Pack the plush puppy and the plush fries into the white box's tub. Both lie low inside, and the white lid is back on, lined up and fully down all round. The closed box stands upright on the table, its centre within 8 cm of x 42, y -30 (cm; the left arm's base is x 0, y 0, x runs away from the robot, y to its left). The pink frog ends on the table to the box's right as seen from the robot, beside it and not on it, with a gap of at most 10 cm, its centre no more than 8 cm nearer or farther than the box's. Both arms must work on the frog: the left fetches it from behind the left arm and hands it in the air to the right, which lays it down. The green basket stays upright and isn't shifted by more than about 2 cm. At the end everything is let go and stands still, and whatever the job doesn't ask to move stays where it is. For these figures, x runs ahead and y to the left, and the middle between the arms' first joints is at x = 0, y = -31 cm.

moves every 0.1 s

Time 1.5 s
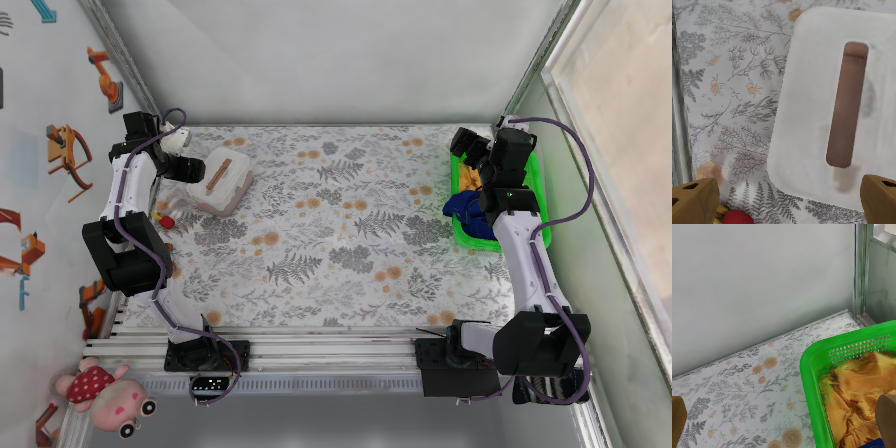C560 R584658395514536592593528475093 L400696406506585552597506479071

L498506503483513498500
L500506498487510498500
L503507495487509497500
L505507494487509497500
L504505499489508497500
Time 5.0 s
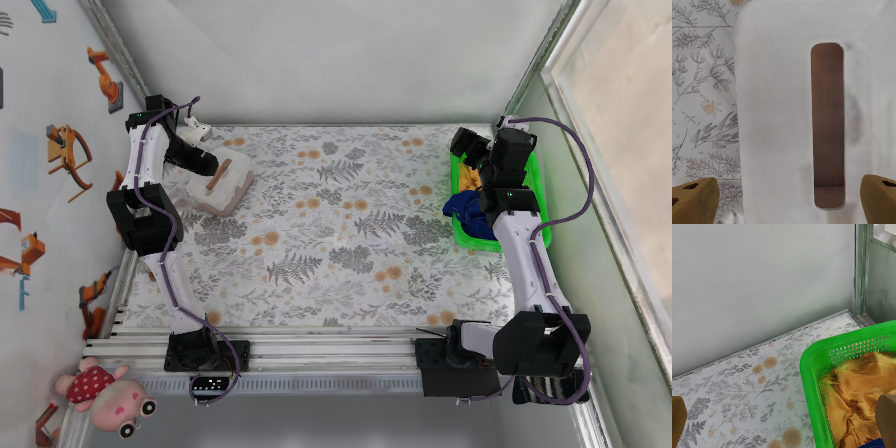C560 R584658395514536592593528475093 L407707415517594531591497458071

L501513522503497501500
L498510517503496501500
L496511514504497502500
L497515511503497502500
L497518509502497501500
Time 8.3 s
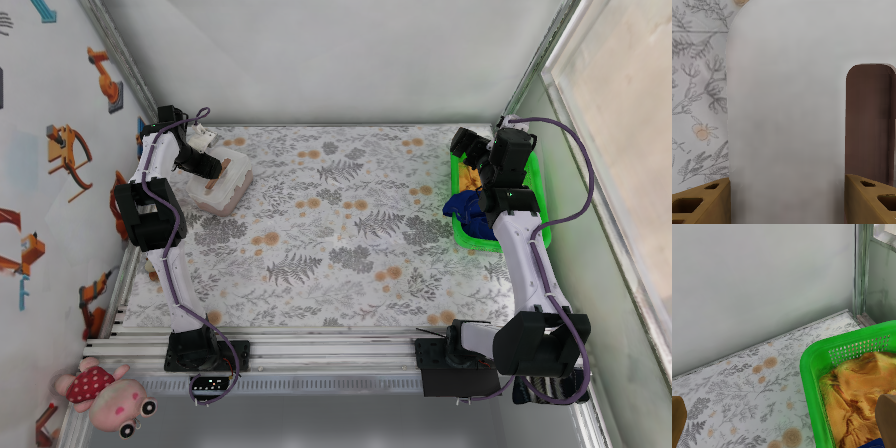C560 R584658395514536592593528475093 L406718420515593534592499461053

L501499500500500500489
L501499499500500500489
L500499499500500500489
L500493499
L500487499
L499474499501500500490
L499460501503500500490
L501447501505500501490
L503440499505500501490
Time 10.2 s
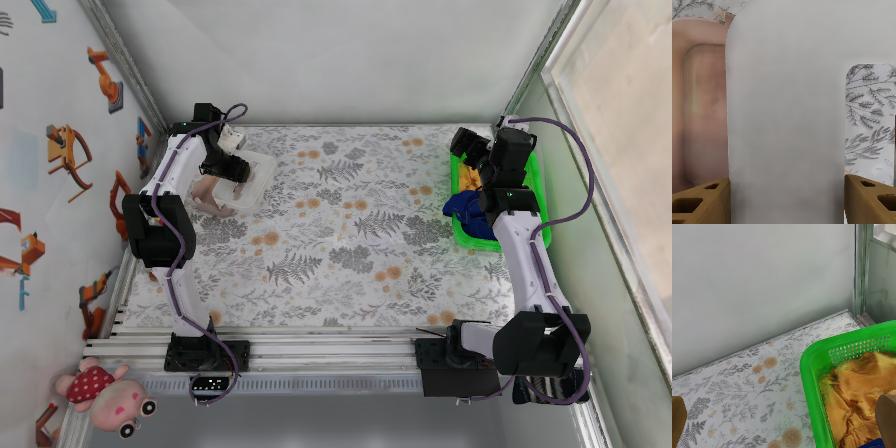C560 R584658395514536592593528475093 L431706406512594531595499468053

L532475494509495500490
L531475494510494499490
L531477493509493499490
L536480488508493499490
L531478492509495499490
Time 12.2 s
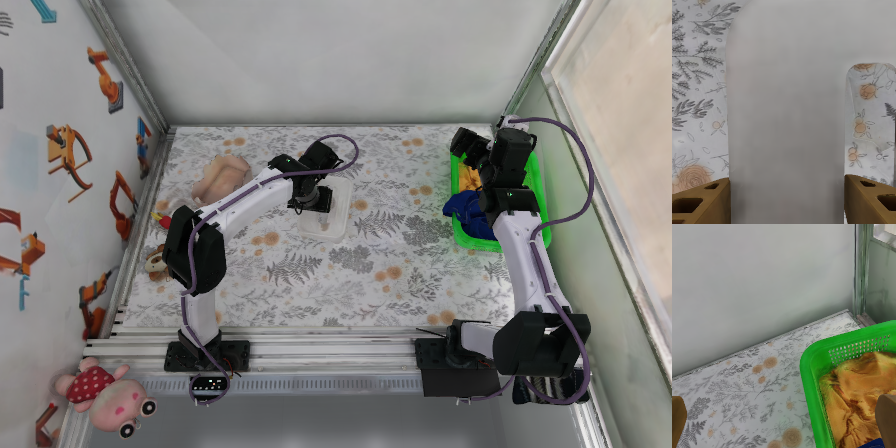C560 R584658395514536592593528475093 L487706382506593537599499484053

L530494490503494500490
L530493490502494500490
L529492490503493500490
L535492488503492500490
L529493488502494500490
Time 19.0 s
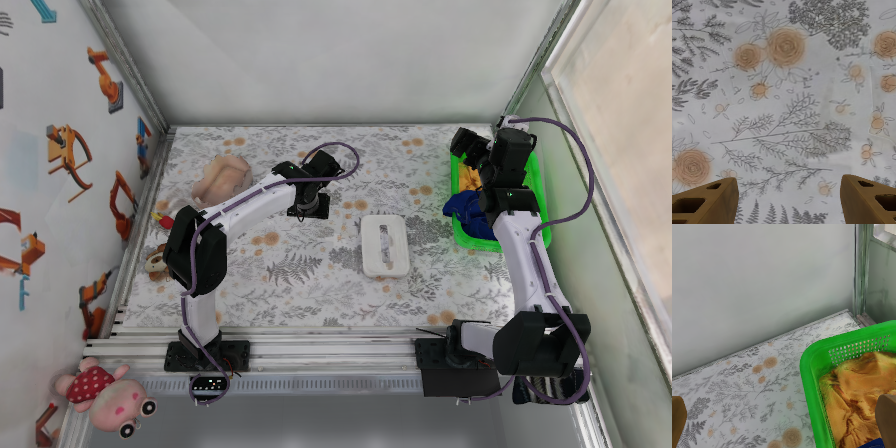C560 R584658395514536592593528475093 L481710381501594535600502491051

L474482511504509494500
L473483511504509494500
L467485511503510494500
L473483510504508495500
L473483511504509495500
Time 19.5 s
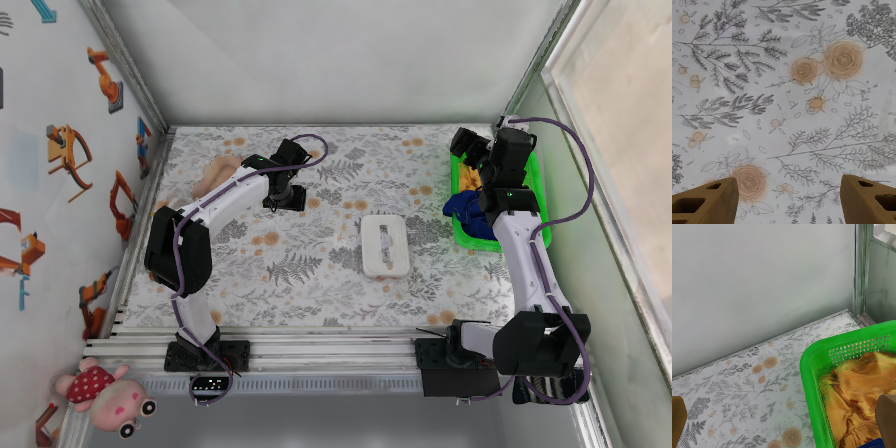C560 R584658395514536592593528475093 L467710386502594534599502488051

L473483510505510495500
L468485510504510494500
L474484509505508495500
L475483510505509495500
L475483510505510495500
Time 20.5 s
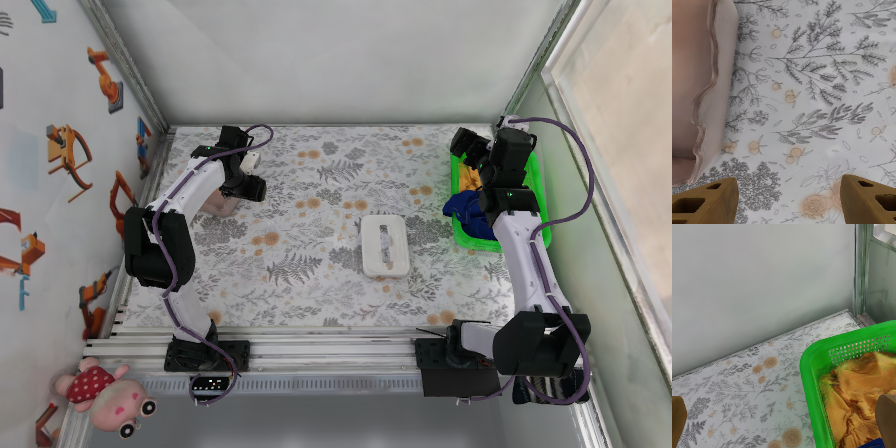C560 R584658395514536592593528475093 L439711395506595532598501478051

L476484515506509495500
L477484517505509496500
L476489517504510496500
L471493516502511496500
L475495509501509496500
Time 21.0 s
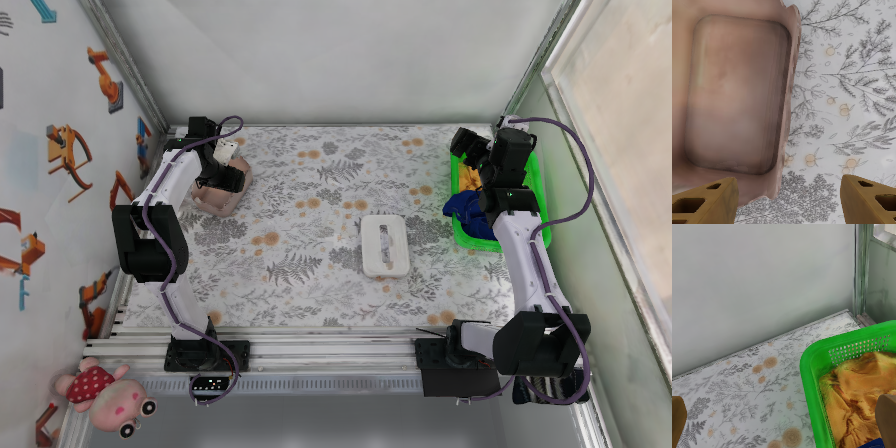C560 R584658395514536592593528475093 L424708402508593535597501474051

L475494509501509497500
L476493510501510496500
L473493513501510496500
L476494509501509496500
L480495505501508496500
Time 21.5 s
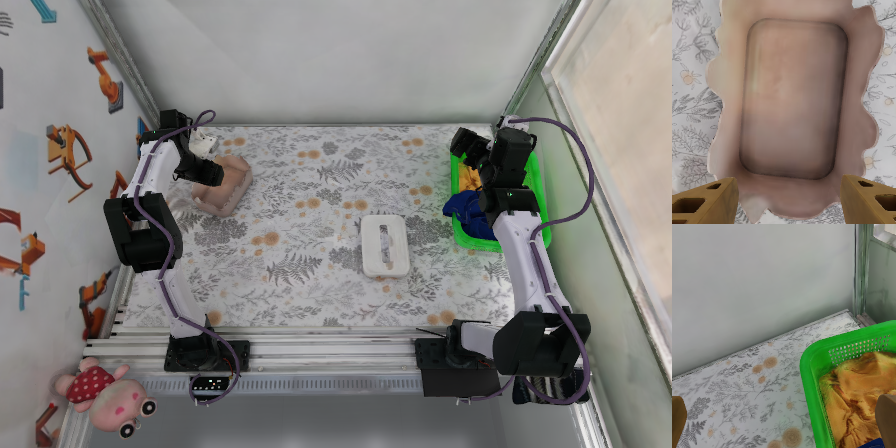C560 R584658395514536592593528475093 L410709407509594534596501470051

L487494504501509496500
L489493506501508496500
L491493505501508496500
L492494503501506496500
L495494501501506495500
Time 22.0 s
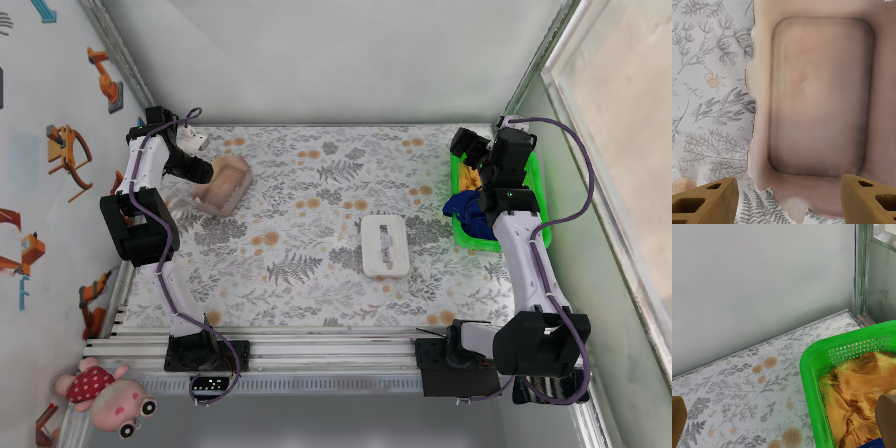C560 R584658395514536592593528475093 L404709409510594533594502466051

L497494501501505495500
L498494502501505495500
L497494502502505495500
L497494502502505495500
L499494501502504495500
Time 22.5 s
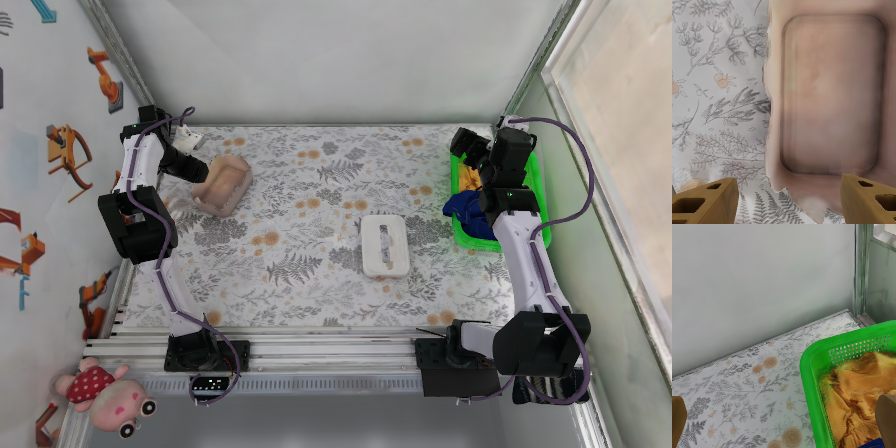C560 R584658395514536592593528475093 L400709410512594533593501464051

L502493501502504496500
L505493500502503496500
L506493500502503496500
L506493500502503495500
L506493500501503495500
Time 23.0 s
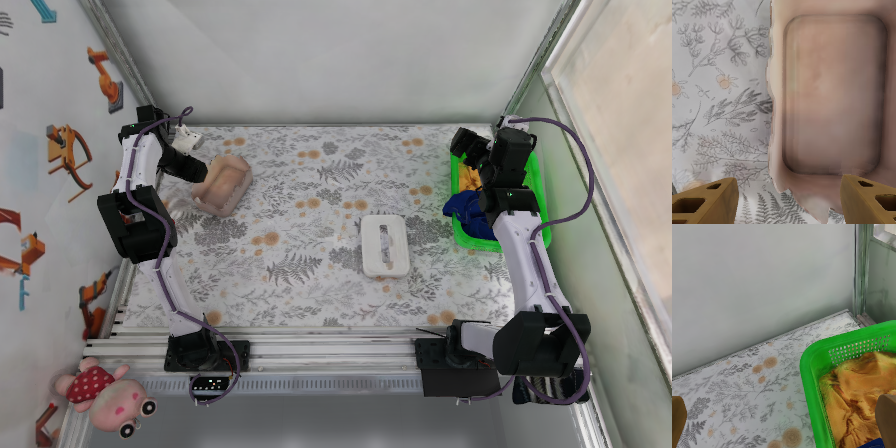C560 R584658395514536592593528475093 L400709410513594533593500463051

L504493500501503496500
L502495500501502497500
hold
hold
hold
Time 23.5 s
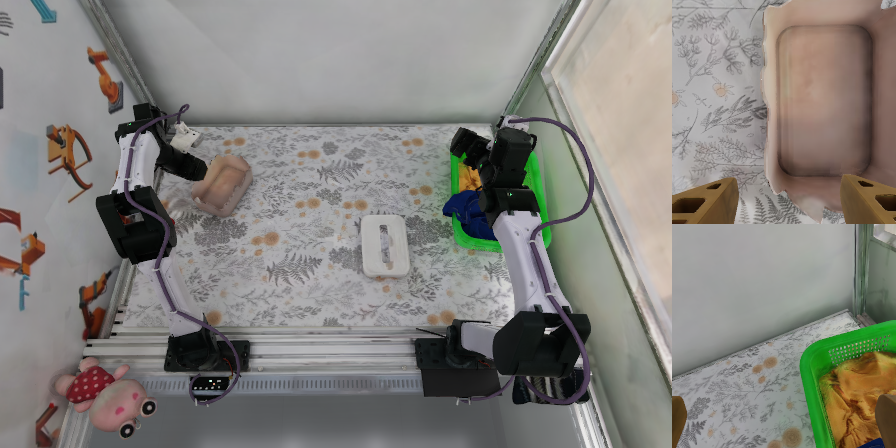C560 R584658395514536592593528475093 L401707411517593534592498461051

hold
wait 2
L500512511
L500522521
L500521521500501501500
L501523522
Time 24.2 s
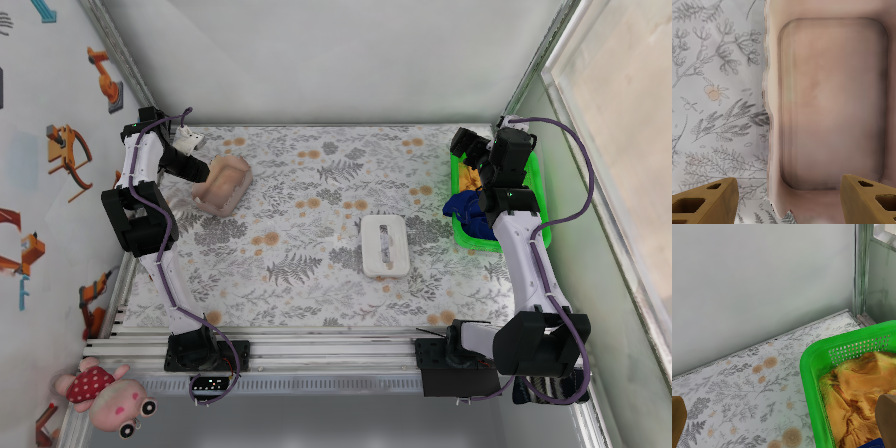C560 R584658395514536592593528475093 L400715413518594530592495461051

L502518524503501502500
L502510524505501502500
L503512522505501502500
L503513517505500502500
L504513516505500502500
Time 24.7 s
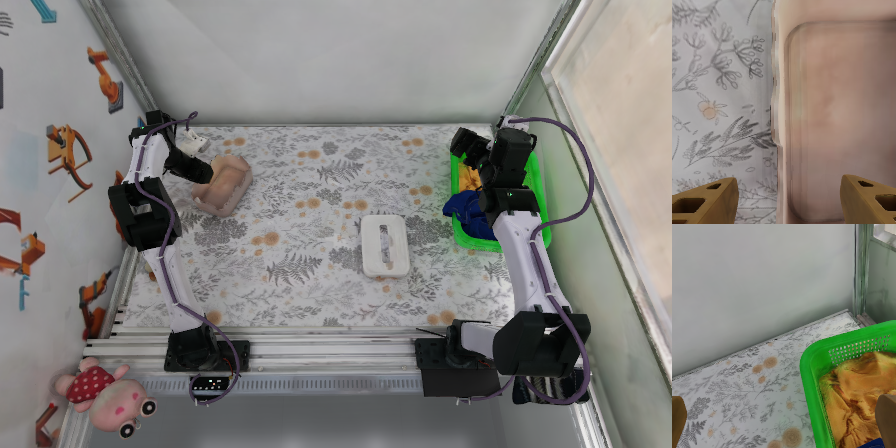C560 R584658395514536592593528475093 L400721418518594530592496460051

L504511513504500502500
L505515509
L505518506
L505519505
L504518505
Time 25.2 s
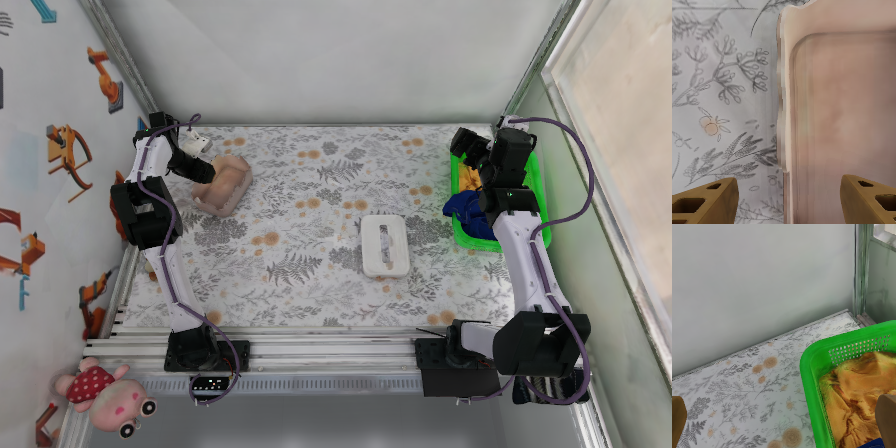C560 R584658395514536592593528475093 L401724420517593532591497460051

L504517506
L504516506
L505516505
L505513503
L505511503
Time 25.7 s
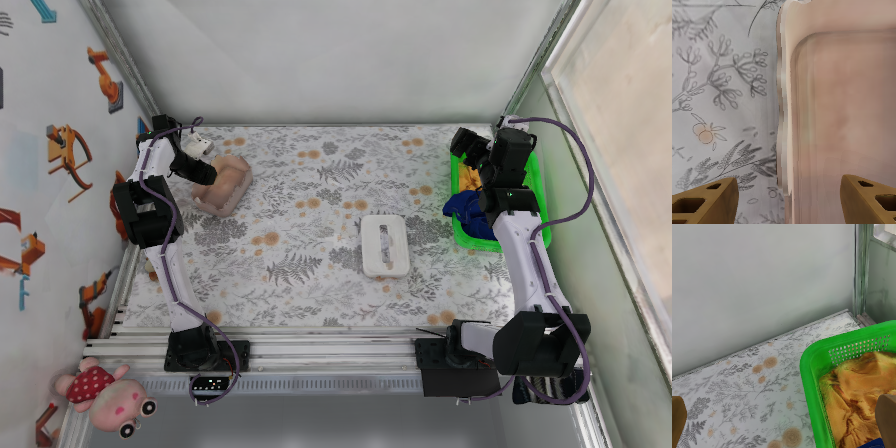C560 R584658395514536592593528475093 L401726421517593532591497459051

L504509503
L504508503
L504508502
L504509502
L503508502
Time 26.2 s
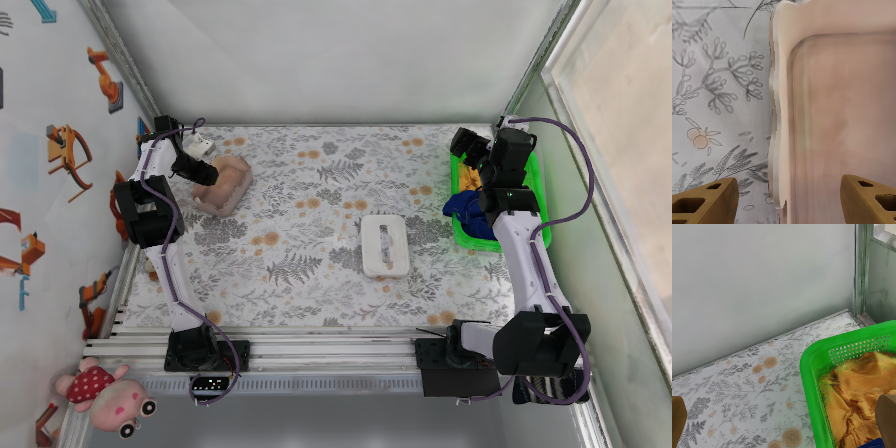C560 R584658395514536592593528475093 L402728421518593533591497459051

L501505501
L498502501
L497500500
L498499500
hold
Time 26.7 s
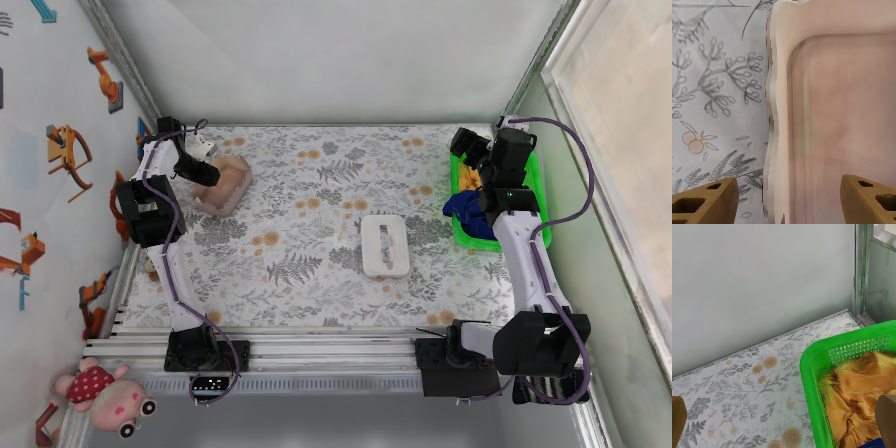C560 R584658395514536592593528475093 L402729422516593533592498460051

hold
hold
L499499499500500500460
L499499500500500500460
L500499499500500500470
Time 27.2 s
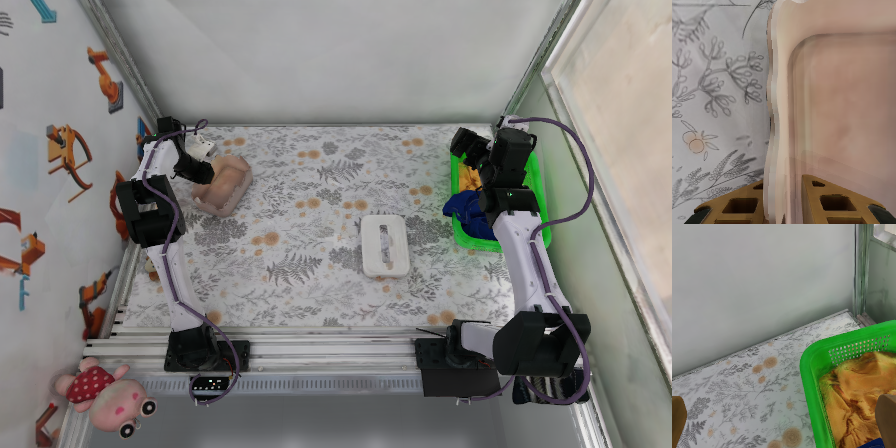C560 R584658395514536592593528475093 L402729422516593533592498460008

L500499500500500500489
hold
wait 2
L500484500
L500469500
L500453500
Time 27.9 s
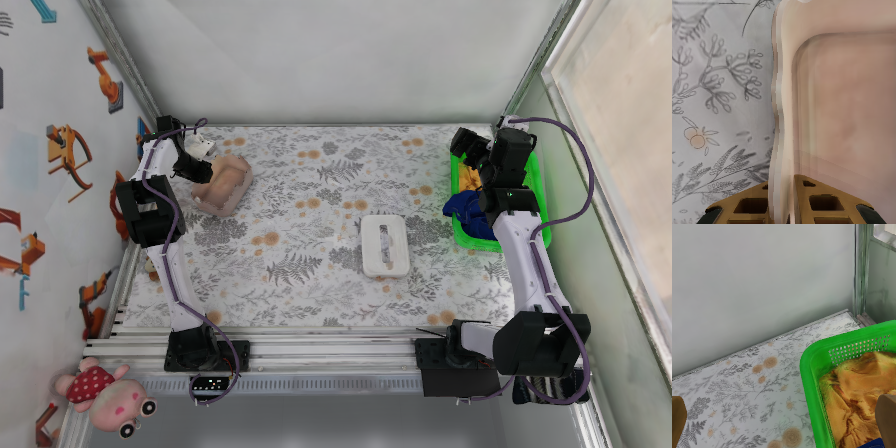C560 R584658395514536592593528475093 L402726421516593532592498460004

L501442501
L514449494501498499498
L528462485499496499498
L532472481498496499498
L539471480501495499498
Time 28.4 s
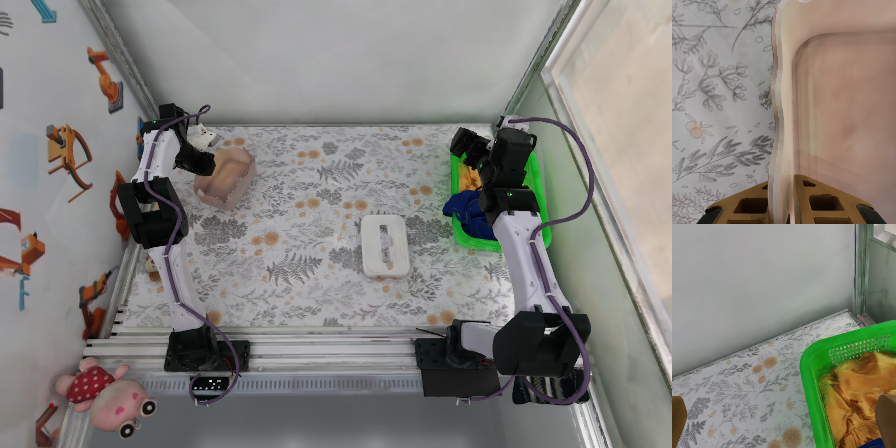C560 R584658395514536592593528475093 L408718419516594529592496462004

L540469483504493500498
L540470485506491501498
L527470497508493501498
L527471499509492501498
L527473498509491501498
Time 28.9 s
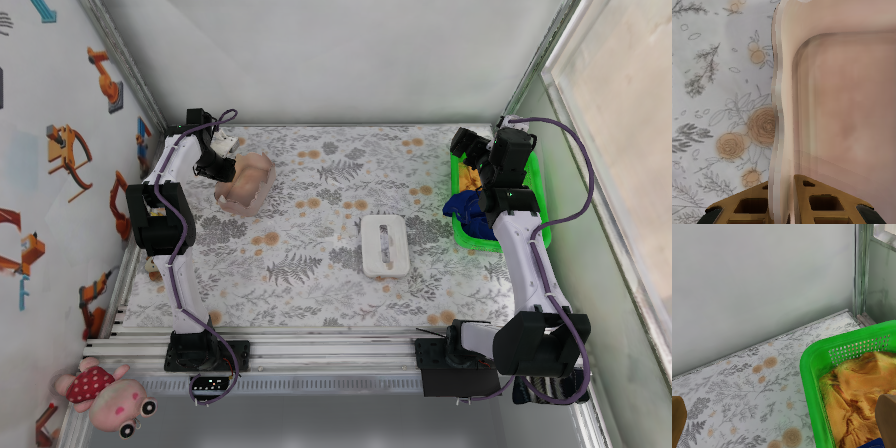C560 R584658395514536592593528475093 L423717412513595527595496468004

L533475491508490501498
L527472497509493500498
L530471498510493500498
L530472498510491500498
L534474493509490500498
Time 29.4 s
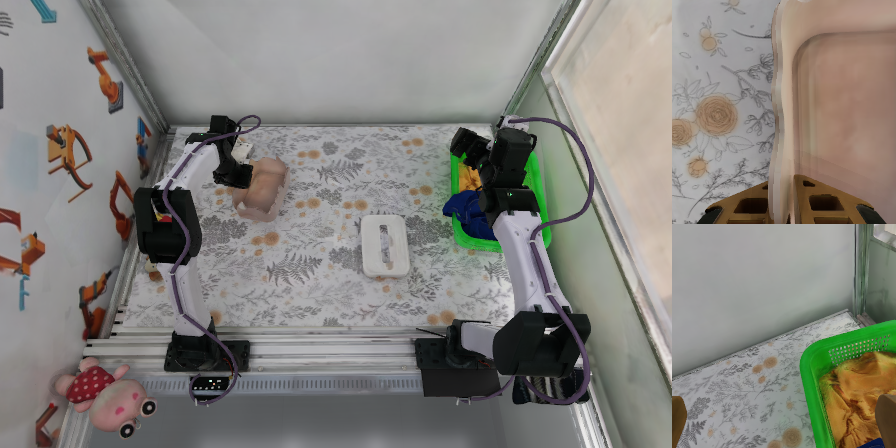C560 R584658395514536592593528475093 L436717406510596528597498475004

L527474497509492500498
L529474497509492499498
L529474497509491499498
L534475493509490500498
L527474496509492499498
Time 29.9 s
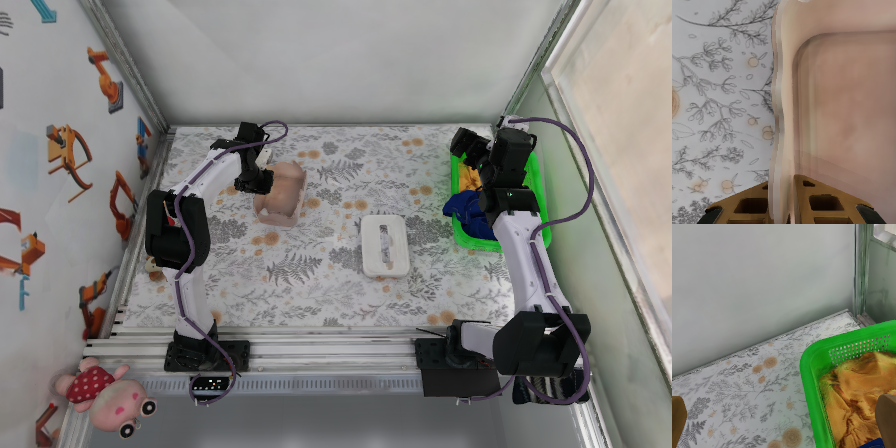C560 R584658395514536592593528475093 L450717401507596529598499481004

L529474495509492499498
L528474496509490499498
L533475493509489499498
L527475495508492498498
L528476494508492498498
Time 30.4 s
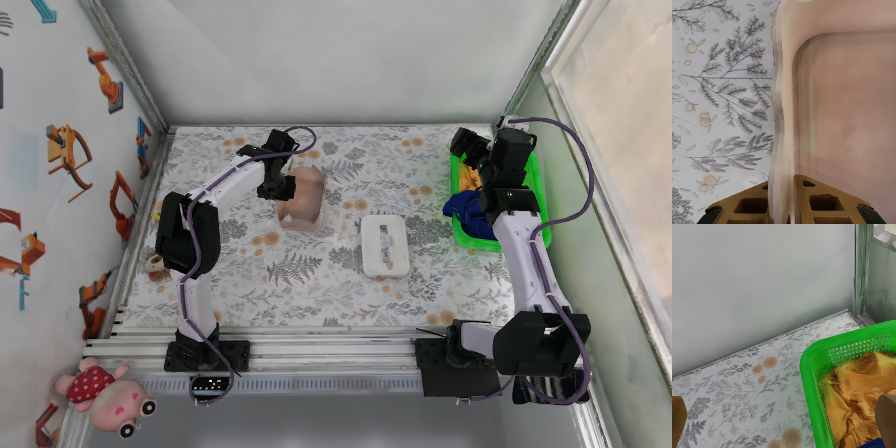C560 R584658395514536592593528475093 L463717396504595530599499487004

L527478494507490498498
L533479492507489499498
L527479494507492499498
L520492497506493499498
L512502502506493499498
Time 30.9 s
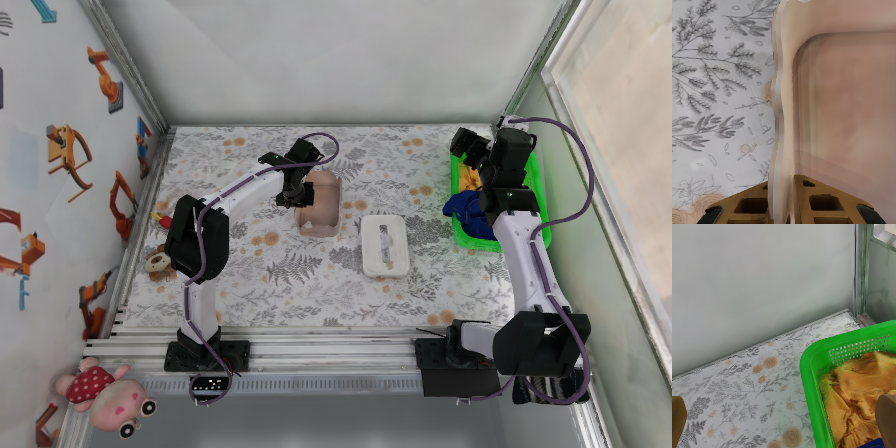C560 R584658395514536592593528475093 L474717391503594533600499494004

L509510504506493500498
L506517504505495500498
L506517505504497500498
L504515508504497500498
L503511509505498500498
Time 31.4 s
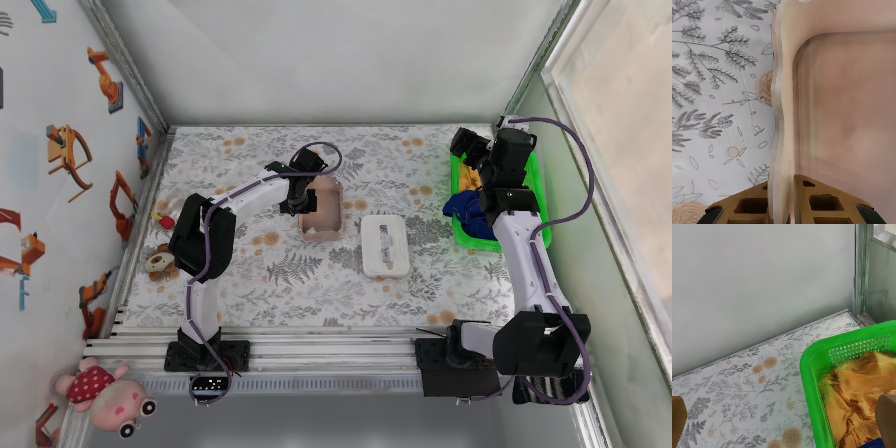C560 R584658395514536592593528475093 L475724391501594533600500499004

L503507509505498499498
L502506508505499500498
L502505508504499500498
L502507507504499500498
L502507506504499500498
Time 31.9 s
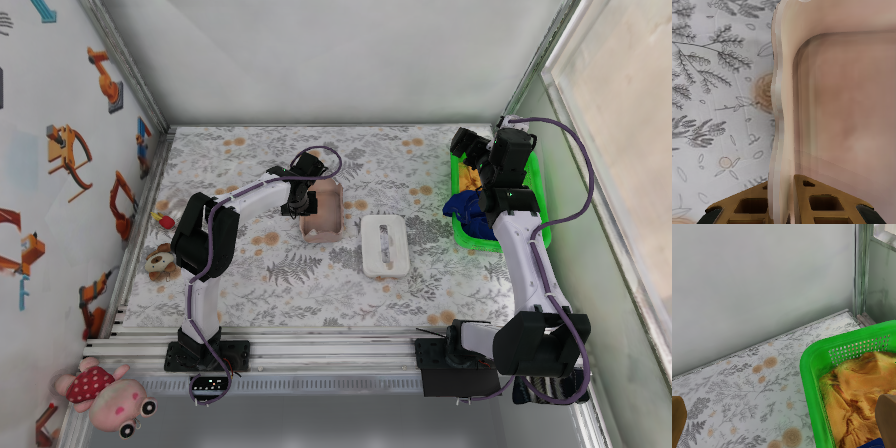C560 R584658395514536592593528475093 L476727391501594534600499499004

L501506506504499500498
L502502506504499500498
L502499507504499500498
L502499506503499500498
L501499506503499501498
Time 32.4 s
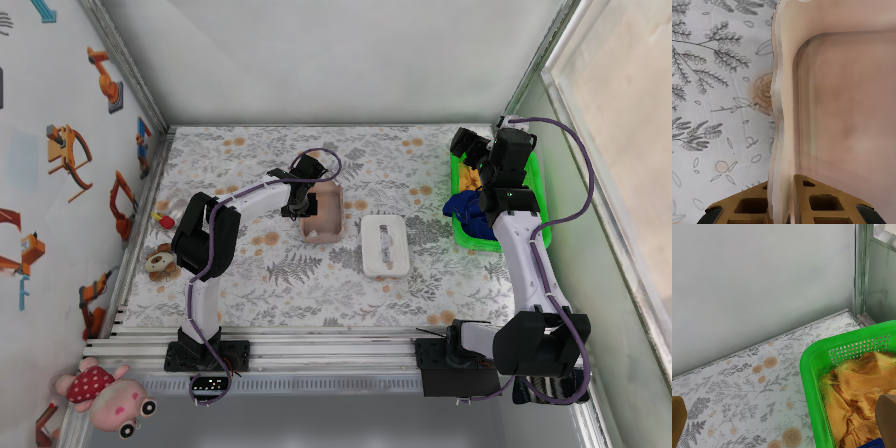C560 R584658395514536592593528475093 L476729391501594535600499499004

L501499505
L501498505
L502498504
L502498503
L502498502
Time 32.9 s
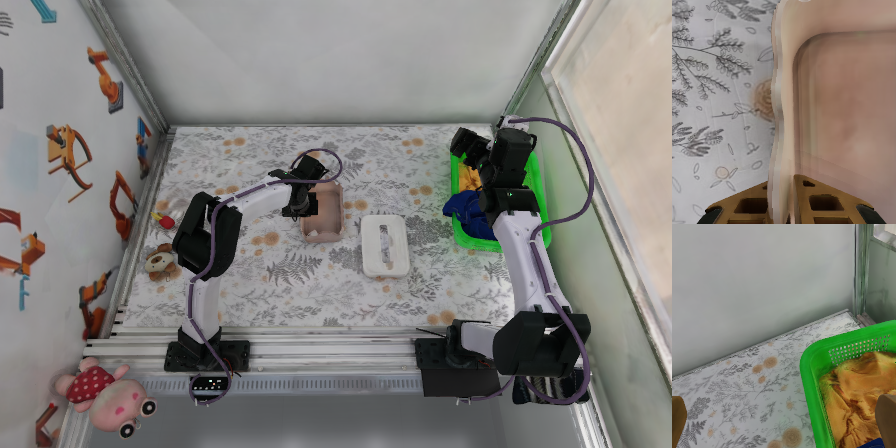C560 R584658395514536592593528475093 L476729392500593537600500500004

L501497502
L501498502
L501497502
L501497502
L501498502
L501498502
L501498502
L501498502
L501497502
L501498501
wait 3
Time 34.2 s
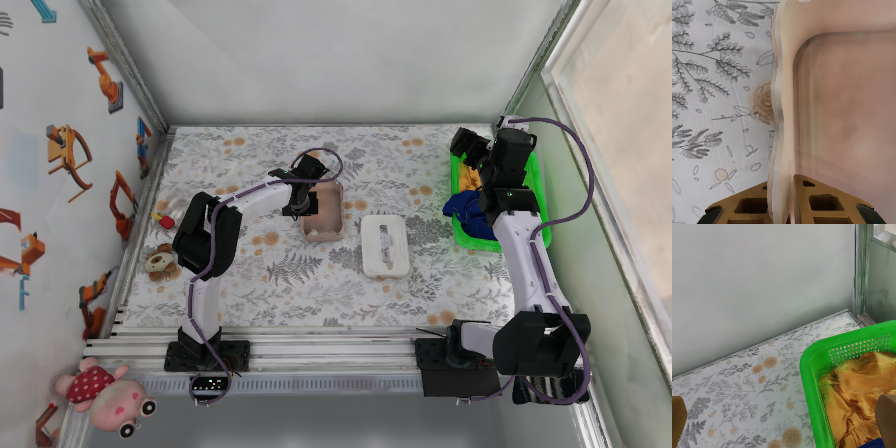C560 R584658395514536592593528475093 L476728393500593537600500500004

L500500500500500500528
L500500500500500500528
L500500499500500500518
hold
L499501498
L499501498
L499486498
L499471498
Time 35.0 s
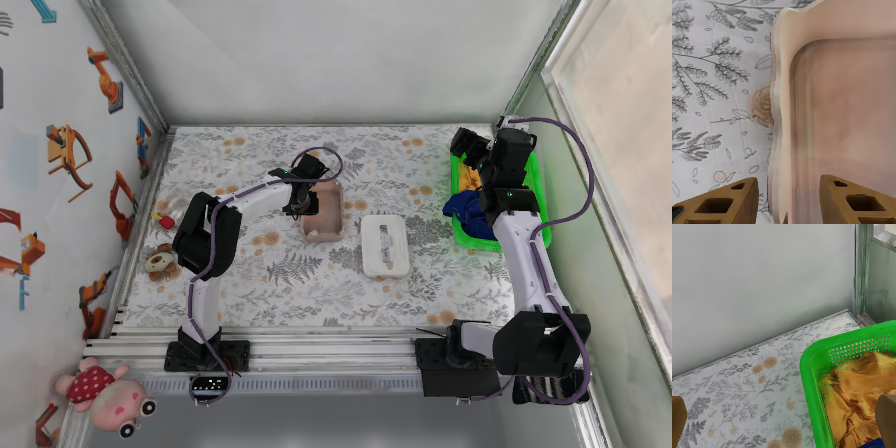C560 R584658395514536592593528475093 L477727393501593538600499500030

L499457498
L497448496
L485449487497499501540
L474450480495498501540
L460464474494496501540
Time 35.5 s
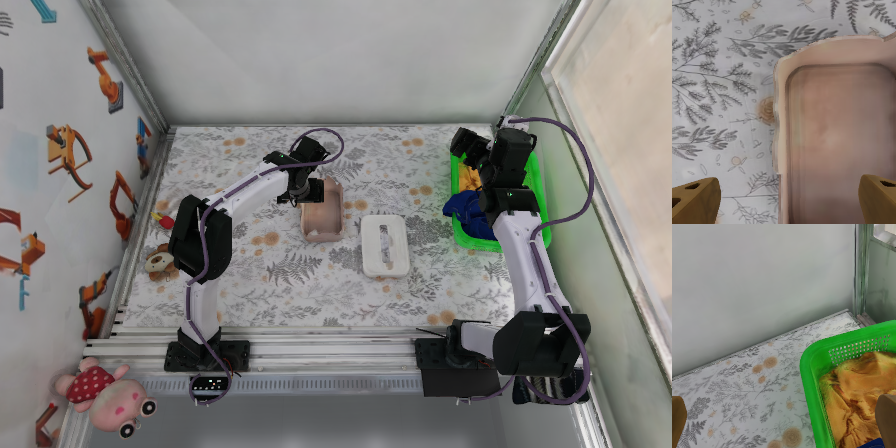C560 R584659395514536592593528475093 L476713394501592538600499501075

L453476473493495500524
L448488472492494499514
L448499467490495499500
L452503466490497499500
L455502466490498498500
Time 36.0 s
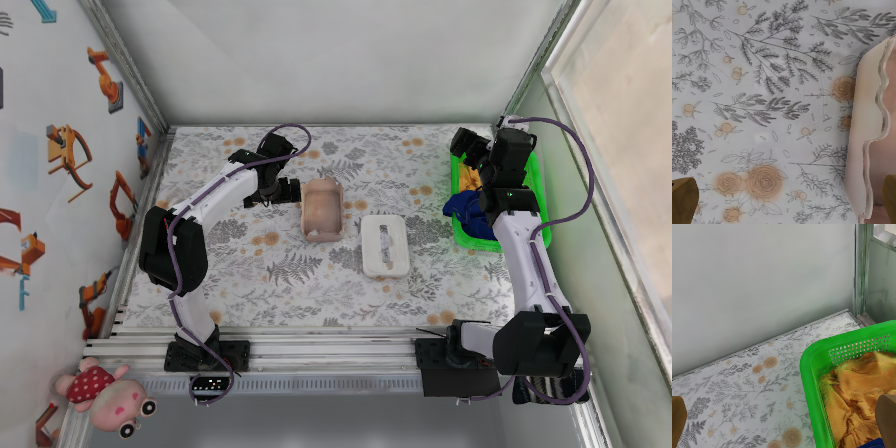C560 R584659395514536592593528475093 L457709388497594533599499512093

L456500468491498498500
L456499468492498497500
L457500467492498497500
L458501466491498497500
L459501466491498497500
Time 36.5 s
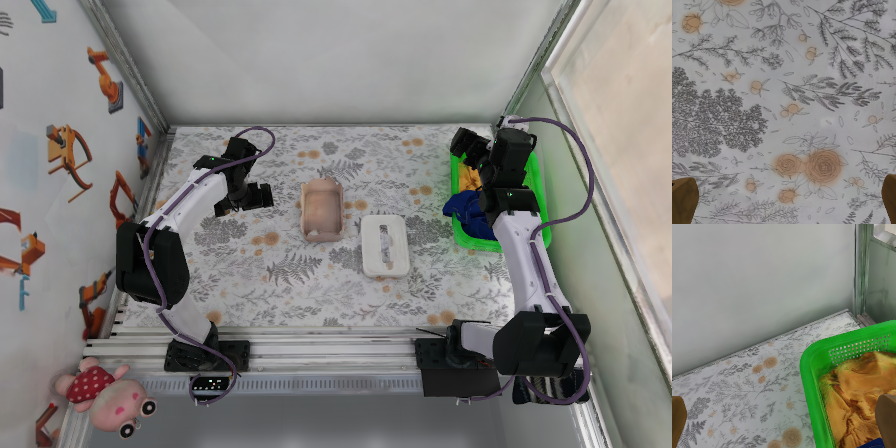C560 R584659395514536592593528475093 L439709382496596528598498521093

L459502465491499497500
L459502464490499497500
L461502464490499497500
L462503464491499496500
L463503462491499496500
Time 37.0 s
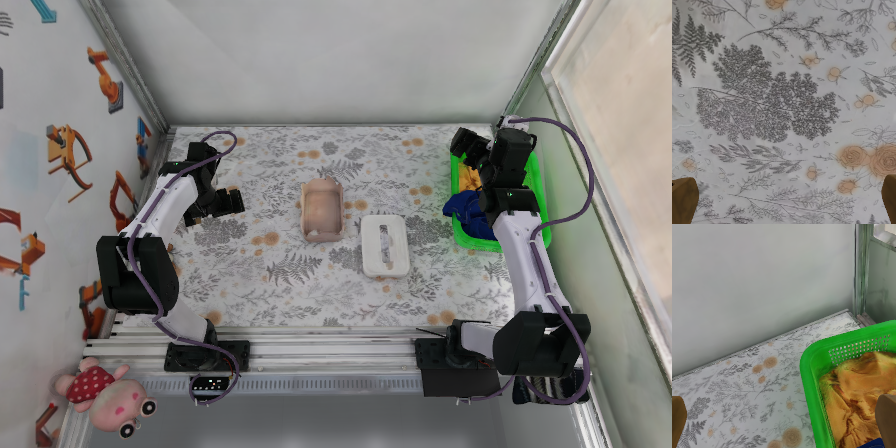C560 R584659395514536592593528475093 L420710376494598521595499530093

L464503462490499496500
L465502463491500495500
L466503463491500495500
L467503462491500495500
L469503463491500494500
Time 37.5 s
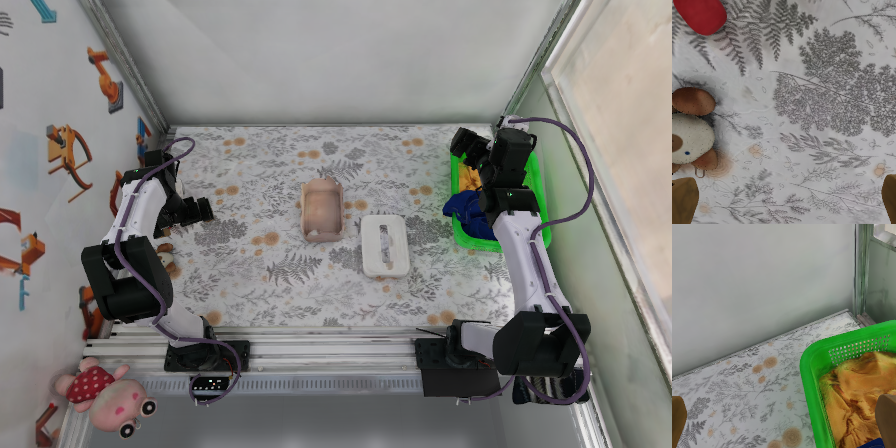C560 R584659395514536592593528475093 L401711368493599514592501538093

L470503464491500494500
L471503464491500494500
L474503467491500494500
L485503474492502493500
L489503479493502493500
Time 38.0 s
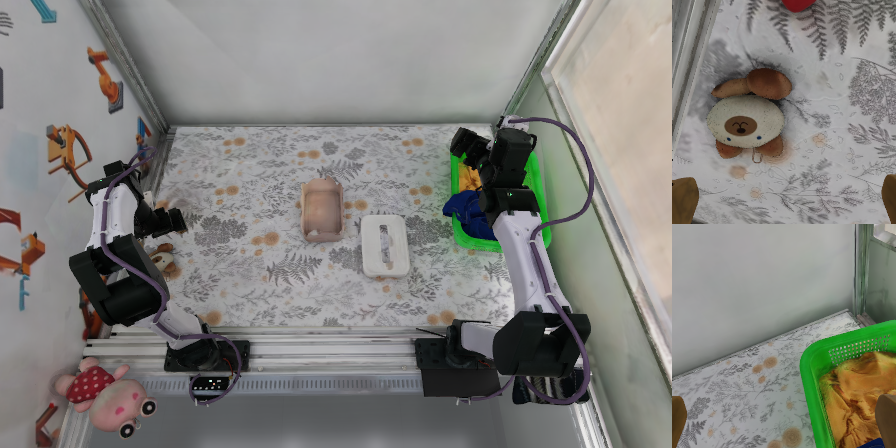C560 R584659395514536592593528475093 L387711360493599508590503544093

L491502482494502493500
L491502483495501493500
L492501483495501494500
L496501485495502494500
L499501486495502493500
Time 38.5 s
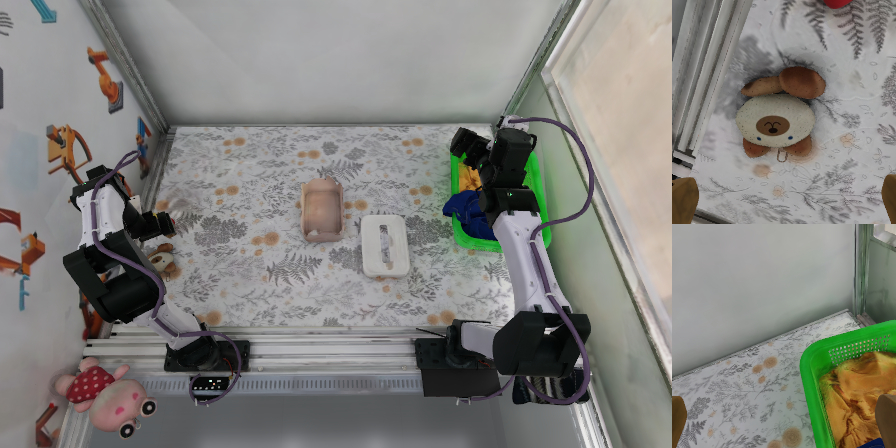C560 R584659395514536592593528475093 L380712357494600505589503545093

L500501487495501493500
L500502486495501494500
L501502486496501494500
L501501486496501494500
L503501487496501494500
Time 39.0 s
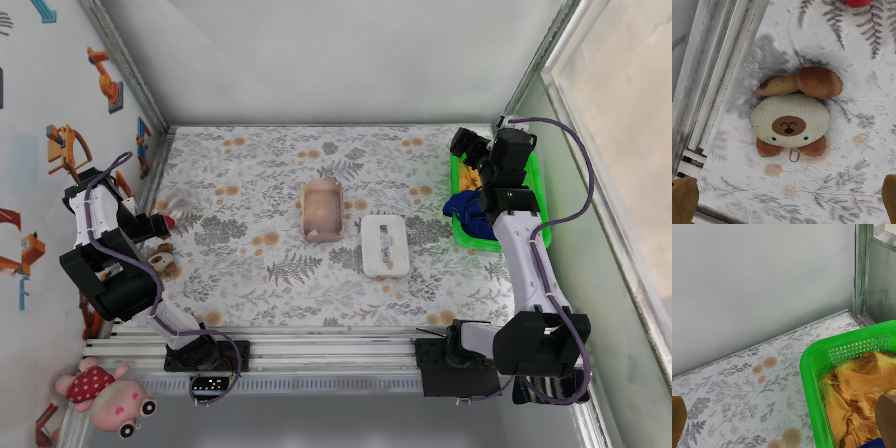C560 R584659395514536592593528475093 L377712356494600504589503546093

L505501489496501494500
L507501490496502494500
L508501490496502494500
L508501490496501494500
L508501490496501494500
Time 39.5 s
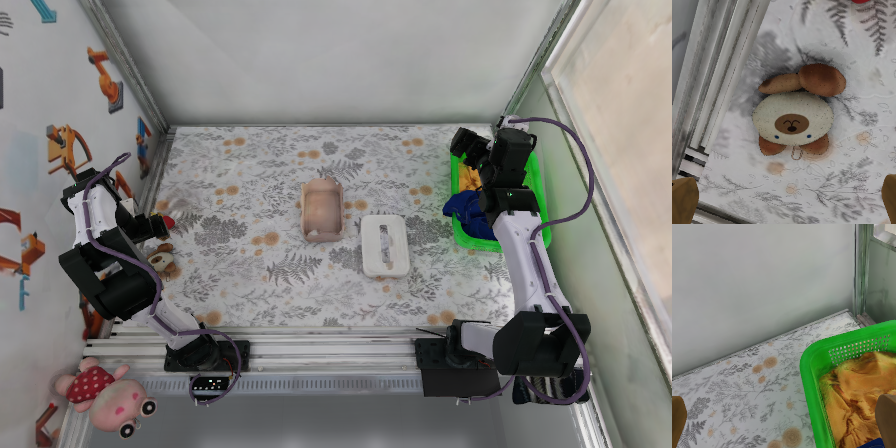C560 R584659395514536592593528475093 L377712355495600502589503545093

L507501491497501495500
L506500494498501496500
L504500497499501497500
L503500499
hold
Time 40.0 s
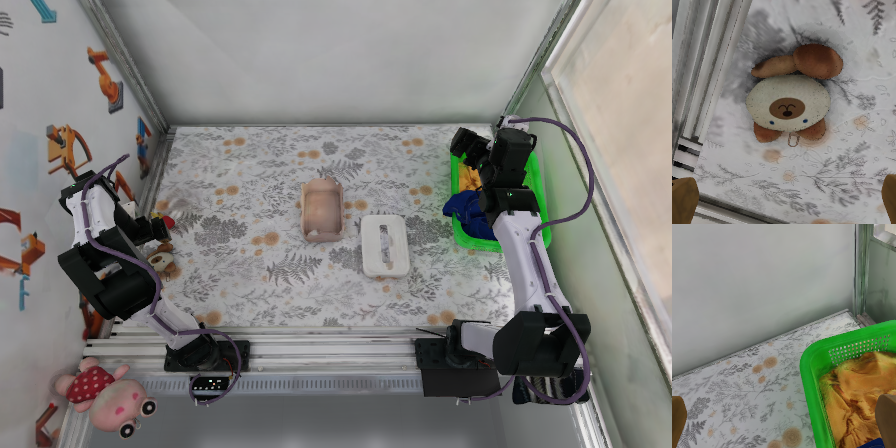C560 R584659395514536592593528475093 L378712353500600500590500544093

hold
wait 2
L500515500501498500500
L500530499501496501500
L500531498501496501500
L501537498500495501500
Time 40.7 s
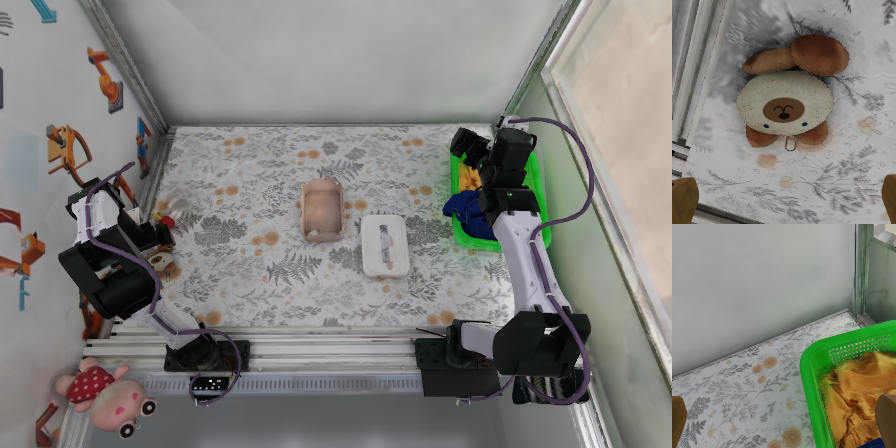C560 R584659395514536592593528475093 L379718351501600499589500545093

L497536502502494502500
L497533502502494502500
L497531502502495502500
L497527504503496502500
L497525503503496502500
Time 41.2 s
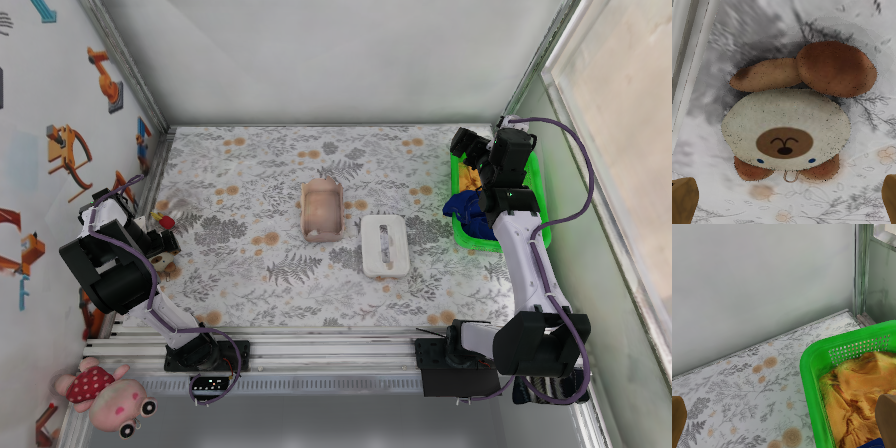C560 R584659395514536592593528475093 L379728351501600499588500548093

L498520502502497502500
L499517501502497502500
L499516501502497502500
L500517500501497501500
L501517499
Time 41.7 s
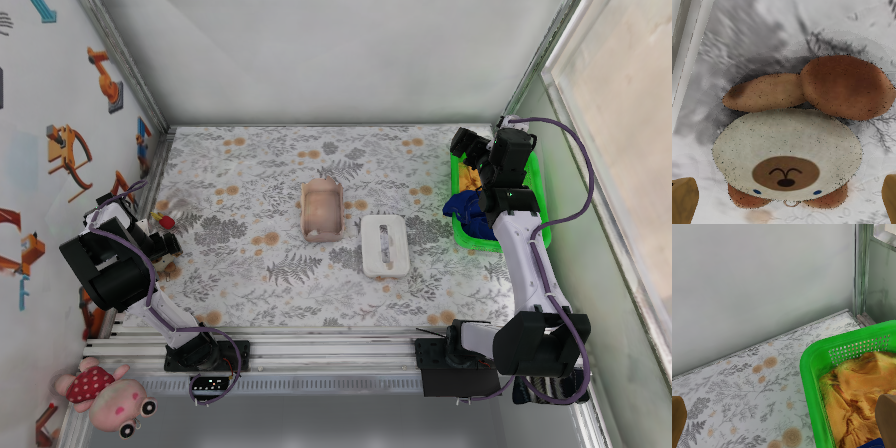C560 R584659395514536592593528475093 L379733352500600500587500548093

L501517499
L501517499
L501515499
L501512499
L502509498
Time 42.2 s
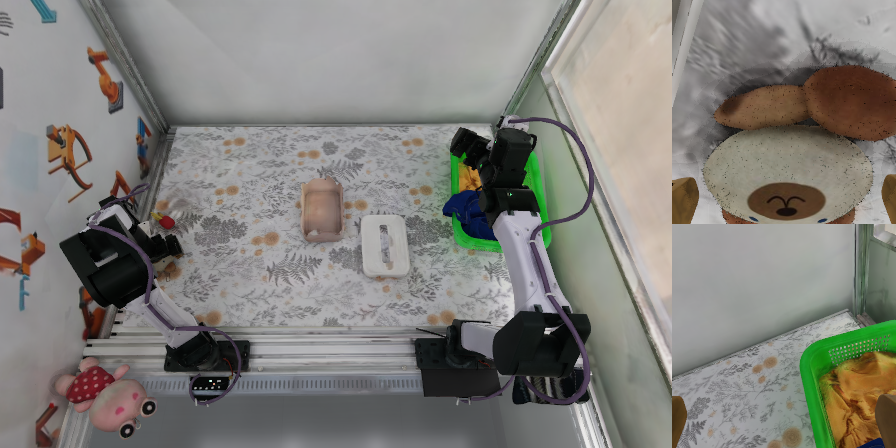C560 R584659395514536592593528475093 L378735352500600500587500549093

L502508498
L502508497
L502505498
L500503500
hold
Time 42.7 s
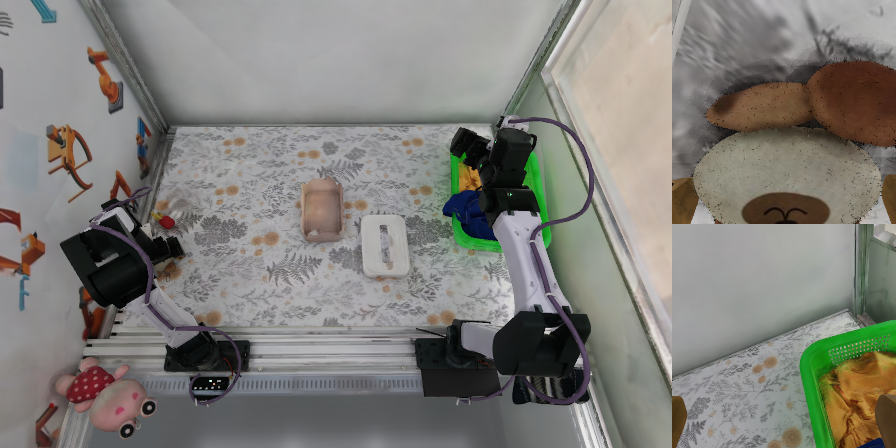C560 R584659395514536592593528475093 L379737352500600500586500550093

hold
hold
hold
hold
L501500499500501500460
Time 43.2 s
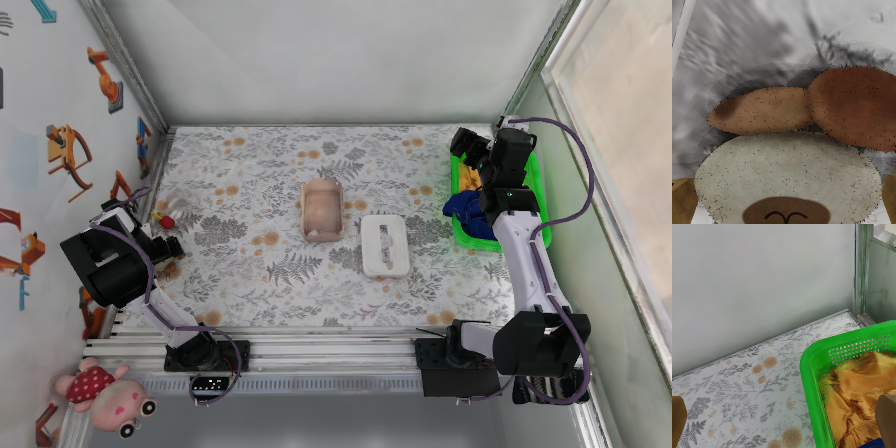C560 R584659395514536592593528475093 L379737352500600501586500551083

L501500499500501500460
L501499499500501500460
L500499500500501500460
L500499500500501500460
L500499500500500500460
